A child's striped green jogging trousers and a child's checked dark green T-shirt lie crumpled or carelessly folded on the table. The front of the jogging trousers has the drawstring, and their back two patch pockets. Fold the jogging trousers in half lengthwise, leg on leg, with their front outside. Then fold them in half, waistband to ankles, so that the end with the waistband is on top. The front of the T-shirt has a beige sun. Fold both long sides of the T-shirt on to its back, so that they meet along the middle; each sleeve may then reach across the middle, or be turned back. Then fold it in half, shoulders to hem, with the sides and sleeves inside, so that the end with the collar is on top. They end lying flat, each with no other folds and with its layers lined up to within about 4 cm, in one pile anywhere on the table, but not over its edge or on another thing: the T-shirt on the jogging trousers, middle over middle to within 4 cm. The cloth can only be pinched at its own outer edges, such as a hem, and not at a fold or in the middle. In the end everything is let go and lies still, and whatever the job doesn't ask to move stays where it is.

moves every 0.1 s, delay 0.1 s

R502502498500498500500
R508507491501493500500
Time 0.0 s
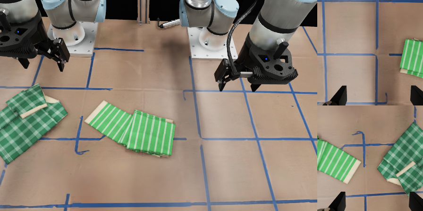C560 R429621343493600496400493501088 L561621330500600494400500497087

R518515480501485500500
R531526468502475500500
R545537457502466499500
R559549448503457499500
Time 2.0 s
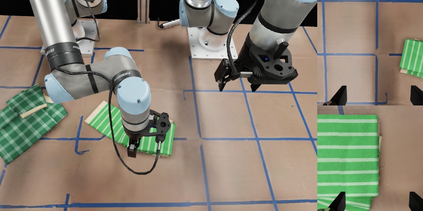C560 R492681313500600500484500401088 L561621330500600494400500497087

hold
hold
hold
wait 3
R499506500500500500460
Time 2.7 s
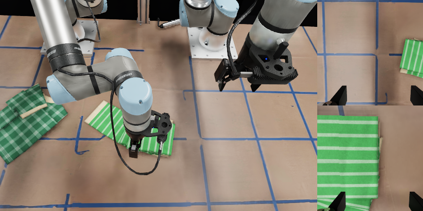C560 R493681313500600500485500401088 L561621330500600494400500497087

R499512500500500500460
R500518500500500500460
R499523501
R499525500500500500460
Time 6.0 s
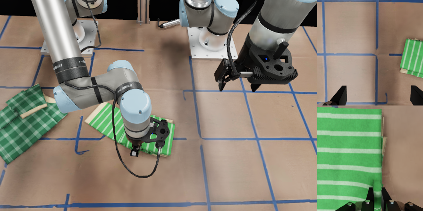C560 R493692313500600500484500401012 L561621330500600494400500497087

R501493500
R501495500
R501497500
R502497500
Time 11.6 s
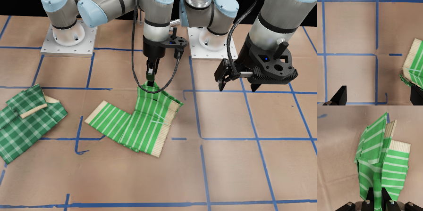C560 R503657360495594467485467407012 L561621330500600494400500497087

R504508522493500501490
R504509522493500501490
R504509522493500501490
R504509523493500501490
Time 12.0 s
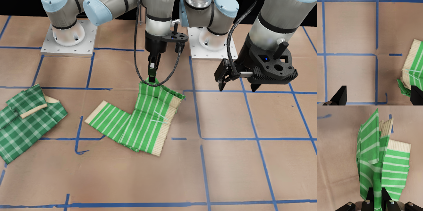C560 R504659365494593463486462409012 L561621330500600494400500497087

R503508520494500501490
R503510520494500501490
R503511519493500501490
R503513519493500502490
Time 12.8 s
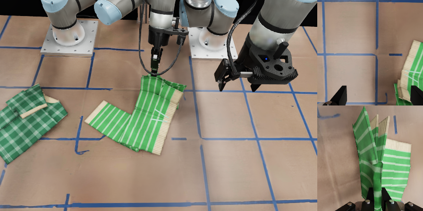C560 R506663375493587452487451414012 L561621330500600494400500497087

R502516516494500501490
R502517515494500501490
R502519514493500501490
R502521515493500501490
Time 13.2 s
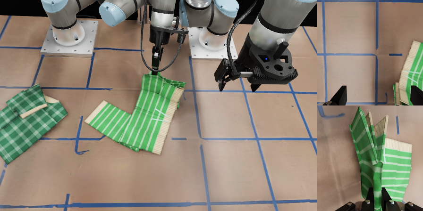C560 R507666378492585448487447416012 L561621330500600494400500497087

R502522515493500502490
R502522515493500502490
R502521514493500502490
R501522512493500501490
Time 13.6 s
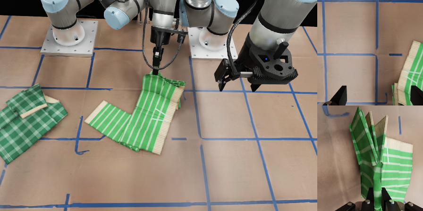C560 R508671382491581442488441420012 L561621330500600494400500497087

R501523511494500501490
R501524510495500501490
R501525509495500501490
R501526509495500501490
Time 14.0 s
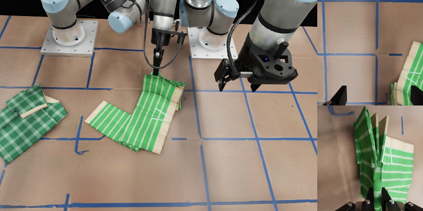C560 R508675384491578438488438423012 L561621330500600494400500497087

R500526508495500501490
R500525508495500501490
R500525507497500501490
R500526506
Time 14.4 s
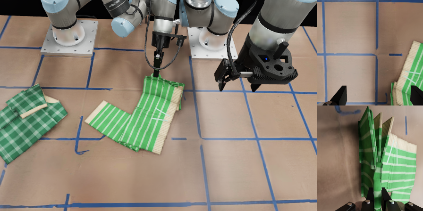C560 R509682387490575435488434426012 L561621330500600494400500497087

R499526505
R499525504
R499518503500500501514
R499510502500500501510
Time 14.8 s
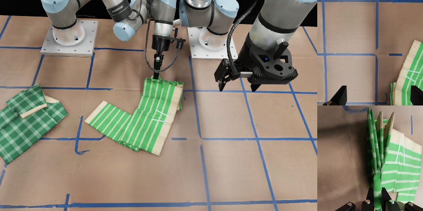C560 R509686387490575434488433426012 L561621330500600494400500497087

R499503502500500501520
R499499501500500500520
R499493503500500500514
R499487505500500500509
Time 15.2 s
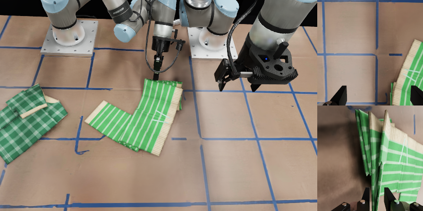C560 R509687388490574434489433426030 L561621330500600494400500497087

R500483507
R500483507
R500482507
R501481507
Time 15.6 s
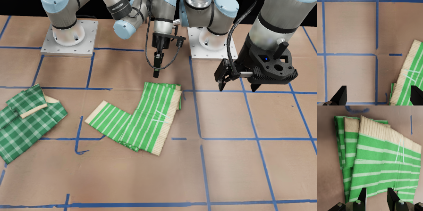C560 R509684389490574434489433426032 L561621330500600494400500497087

R501479508
R501481507
R500486505
R500492503
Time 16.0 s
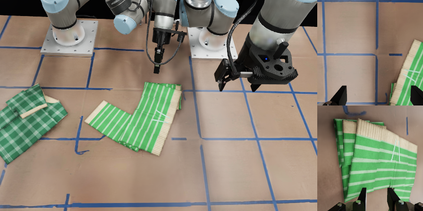C560 R509679391490574434489433426032 L561621330500600494400500497087

R499496502
hold
hold
hold
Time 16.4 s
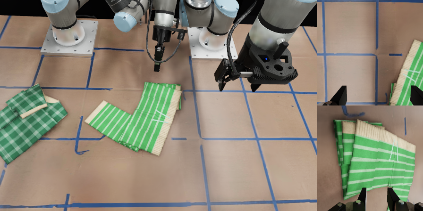C560 R509678392490574434489433426032 L561621330500600494400500497087

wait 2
R501502498500502500500
R505504492502505497500
R511507482504511494500
R517510469507518489500
R523514456510526485500
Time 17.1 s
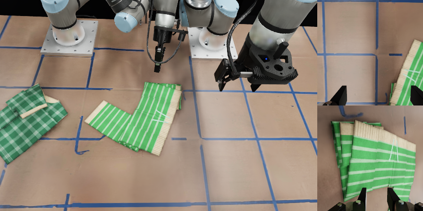C560 R510678390489575435484434426032 L561621330500600494400500497087

R526516443513533481500
R527517432515540477500
R526517421516547475500
R523516413517552474500
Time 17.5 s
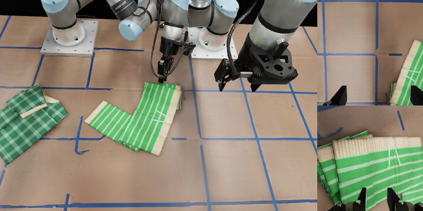C560 R516682378486583446457446428032 L561621330500600494400500497087

R518515406518557473500
R512512402518560474500
R506509401518562475500
R499505402518563477500
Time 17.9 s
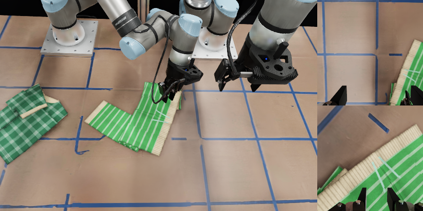C560 R521685354486594469415472455032 L561621330500600494400500497087

R493502406517561479500
R488499411516558481500
R485497420515553483500
R484495430513547486500
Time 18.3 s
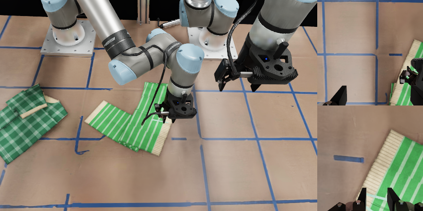C560 R520686334491599486401490494032 L561621330500600494400500497087

R485495443511538489500
R488496458509528492500
R491498473506518495500
R495499484504511497500
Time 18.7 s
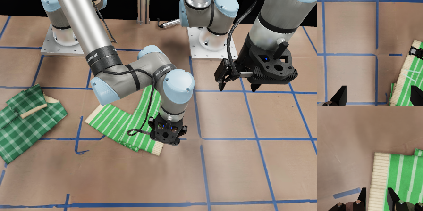C560 R517685320498600498404499527032 L561621330500600494400500497087

R497500492502506499500
R499501496501503499500
R499501498
R500501498
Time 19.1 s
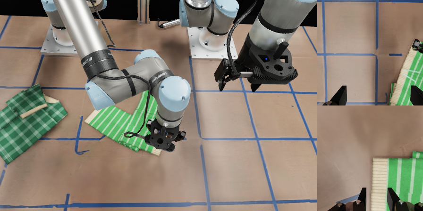C560 R516684317500600500406500534032 L561621330500600494400500497087

hold
hold
L495508505500501500500
L483527519501505500500
L467554540502510500500
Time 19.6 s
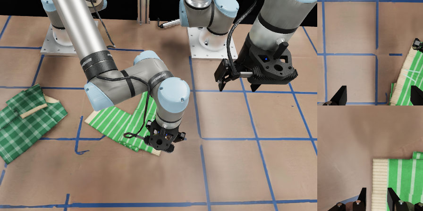C560 R516684317500600500406500534032 L561621330500600495400500498087

L454580564503515500500
L447597583503518499500
L458579570502515499500
L462576572502514499500
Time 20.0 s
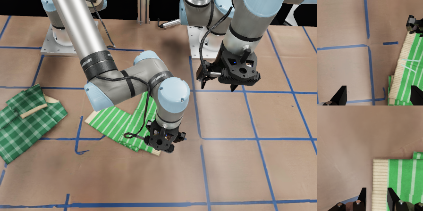C560 R516684317500600500406500534032 L550640345500600497400500510087

L473559559502511499500
L481542543501508500500
L489527528501505500500
L494514515500503500500
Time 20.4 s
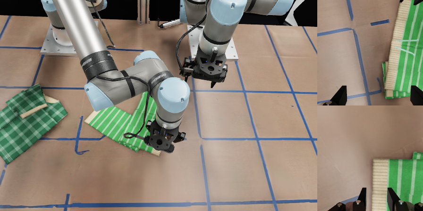C560 R516684317500600500406500534032 L544653357500600498402500518087

L497507508
L498503504
L499501502
hold
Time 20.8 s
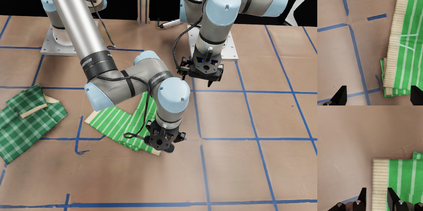C560 R516684317500600500406500534032 L543655360500600498402500519087

hold
L494517505501502500500
L483553521501505500500
L473586540502509500500
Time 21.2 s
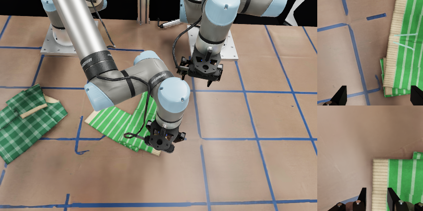C560 R516684317500600500406500534032 L542657361500600498402500520087

L471594548502510500500
L478575541502508500500
L486550529501506500500
L493527517501503500500
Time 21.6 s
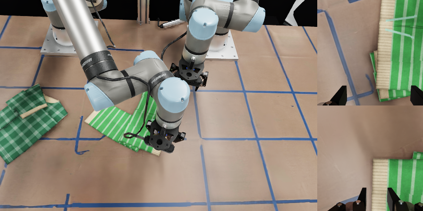C560 R516684317500600500406500534032 L537676370500600499404500527087

L497513509
L498506504
L499503502
hold
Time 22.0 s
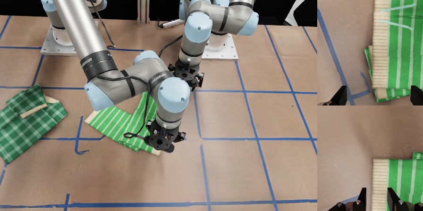C560 R516684317500600500406500534032 L535681373500600500404500529087

hold
hold
hold
hold
R499506500 L501505498500500500460
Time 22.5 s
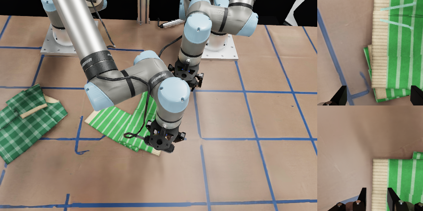C560 R516684317500600500406500534032 L535681373500600500404500529087

R499512500 L501510498500500500460
R499518500 L501516498500500500460
R499523500 L501520498
R499526500 L501523499500500500461
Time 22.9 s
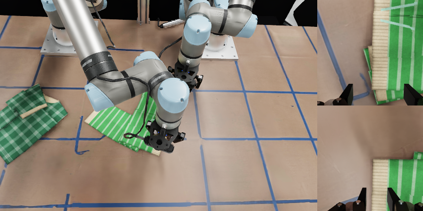C560 R516686317500600500406500534032 L535683373500600500404500529065

R499525500 L501522499500500500476
R499525499 L501522499500500500487
R499524499 L501521500500500500487
R500523499 L501521500
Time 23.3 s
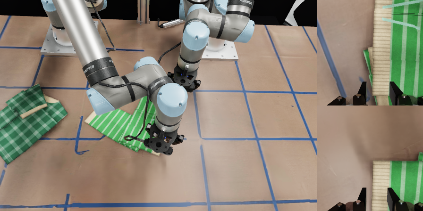C560 R516692317500600500406500534032 L535688372500600500404500529034

R500522500 L501520500
R500521500 L501519500
R500517500 L500515500
R499516500 L500513500
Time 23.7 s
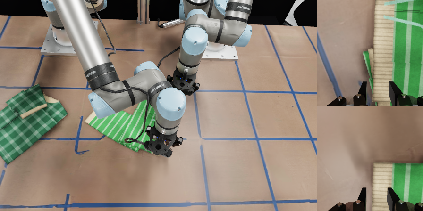C560 R516696317500600500406500534032 L535693372500600500404500529034

R499514500 L500512500
R499511500 L500509501
R499509500500500500468 L500507501500500500466
R500506500500500500468 L501504501500500500466
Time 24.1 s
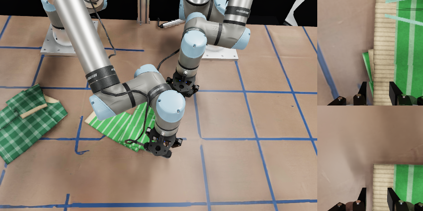C560 R516699317500600500406500534032 L535696372500600500404500529034

R500504500500500500468 L500502501500500500466
R500503500 L500501500
R500503500500500500481 L500501500500500500481
R500503500500500500488 L500501500500500500488
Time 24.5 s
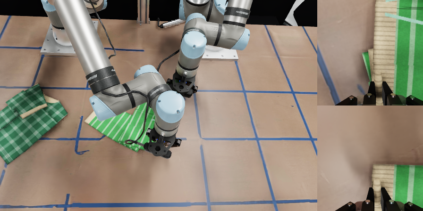C560 R516700317500600500406500534012 L535696372500600500404500529011

R499502500500500500488 L500500500500500500488
R499501500500500500488 L500500500500500500488
hold
hold
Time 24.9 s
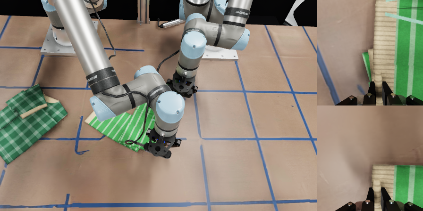C560 R516701317500600500406500534012 L535696372500600500404500529011

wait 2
R500493499 L500494500
R501487499 L500488500
R501481500 L500482500
R501476499 L500477499
R501478499 L500479499
R501483499 L500485499
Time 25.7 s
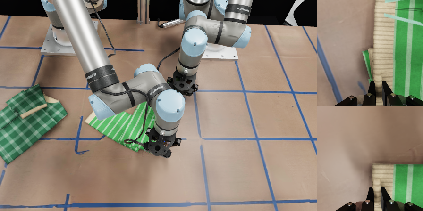C560 R515698317500600500406500534012 L535693373500600501404500529011

R501488499 L500490499
R501492499 L500494499
R501495500 L500497499
R501496500 L500498499
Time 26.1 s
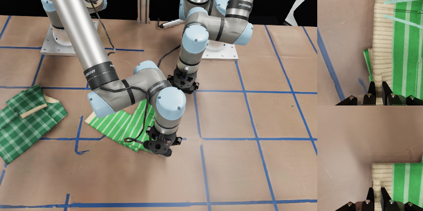C560 R515695317500600500406500534012 L535690373500600501404500529011

R501498500
hold
hold
hold
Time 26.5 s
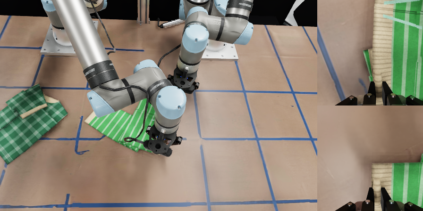C560 R516694317500600500406500534012 L535690372500600500404500529011

hold
R500496500 L500495500
R499490499 L500489499
R498485498 L500484498
R497480497 L499480497
R496477497500501501490 L499478497500501500490
R496476496 L499477496
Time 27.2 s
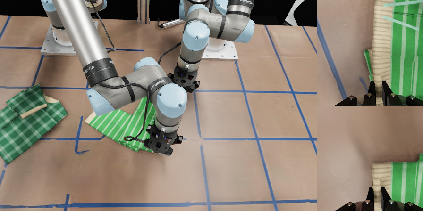C560 R516690317500600500406500534012 L535686372500600500404500529011

R495475496 L500476496500502500490
R496481497 L500481497
R495481497500502500490 L500481497500503500490
R494481497500503500490 L501481496500503500490
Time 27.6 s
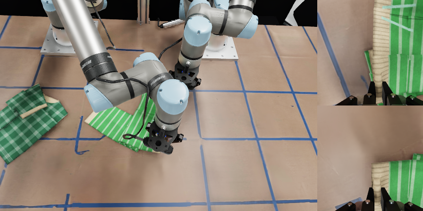C560 R515685316500600500406500535012 L535681371500600500405500530011

R493479497500504500490 L501480495500504500490
R492477496500505500490 L502478494500504500490
R492476496500505500490 L502478494500505500490
R491476496500505500490 L502477493500505500490
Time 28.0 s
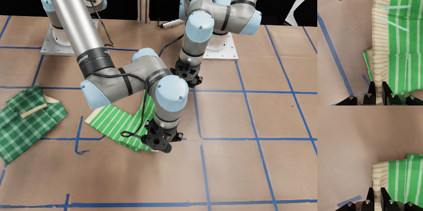C560 R514681315500600500407500537012 L535677370500600500406500533011

R492477497500505500490 L502478494500505500490
R491477497500506500490 L502478493500505500490
R490478496500506500490 L503478492500506500490
R489477496500507500490 L503478491500507500490
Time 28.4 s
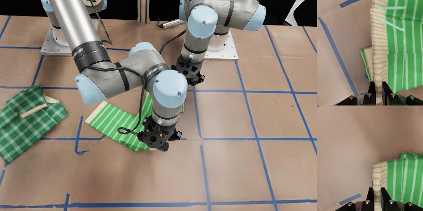C560 R512675315500600500409500541012 L536671368500600500407500537011

R489477496500507500490 L503478490500507500490
R489477496500507500490 L503478490500507500490
R489477496500507500490 L503478490500507500490
R489477496500507500490 L503478490500508500490
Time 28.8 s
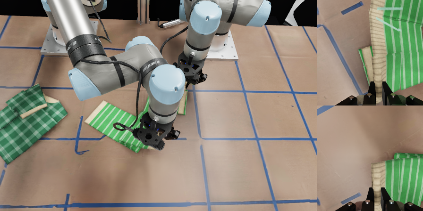C560 R510670314500600500411500546012 L536666366500600500409500542011

R491482497500506500490 L503483492500506500490
R490482496500506500490 L503484492500506500490
R490482496500506500490 L502483491499506500490
R489481495499507500490 L502482490499506500490
